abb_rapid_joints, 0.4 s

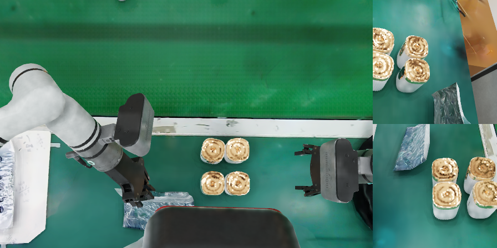R joints -2 89 -99 -108 -112 -87 107, 188 -214 128, 0 42 -91, 100 0 0, 63. L joints -31 -90 120 96 90 90 -142, 139 91 180, -42 -43 -80, -89 5 45, 8. Camera 134 19 1059, 15 0 -99, 2 -100 0
T_ROB_R: MoveAbsJ [-2.5,89.4,-99.5,-108.2,-111.6,-87.0,106.5], vmax, fine, tool0;
T_ROB_R: g_MoveTo 63.4;
T_ROB_L: MoveAbsJ [-31.3,-89.6,120.0,96.5,89.6,89.6,-141.8], vmax, fine, tool0;
T_ROB_L: g_MoveTo 8.4;

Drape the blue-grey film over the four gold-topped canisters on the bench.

T_ROB_R: g_MoveTo 64.2;
T_ROB_L: MoveAbsJ [-43.4,-99.4,119.3,99.9,88.2,92.1,-161.0], vmax, fine, tool0;
T_ROB_L: g_MoveTo 0.0;
